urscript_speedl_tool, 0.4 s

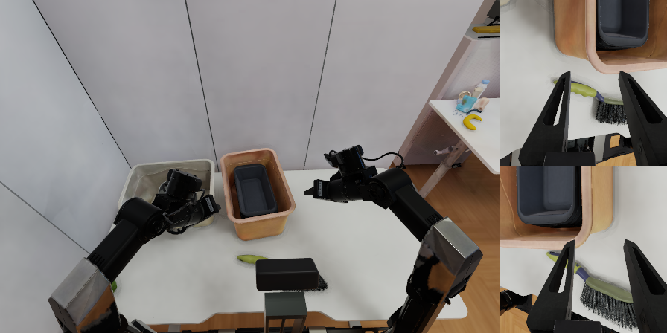R 170 568 424, -44 76 48, 89 43 13, 42. L -125 564 368, 35 76 55, 85 -50 16, 41. Camera 815, -2 72 69, 100 3 0

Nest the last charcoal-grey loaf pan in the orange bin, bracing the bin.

halt
